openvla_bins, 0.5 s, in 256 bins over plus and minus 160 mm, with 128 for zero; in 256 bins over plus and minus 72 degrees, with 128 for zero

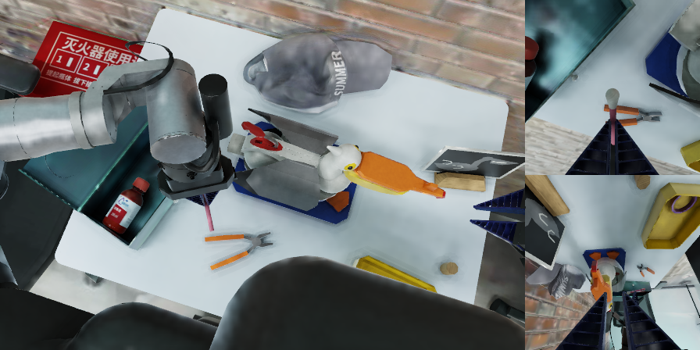R 332 62 671, -56 2 83, -35 90 -26, 22. L -103 46 791, 2 42 91, 97 -21 8, 7. Camera 872, 0 -26 -97

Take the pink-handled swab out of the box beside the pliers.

141 102 114 131 122 126 40 152 156 123 129 121 101 0
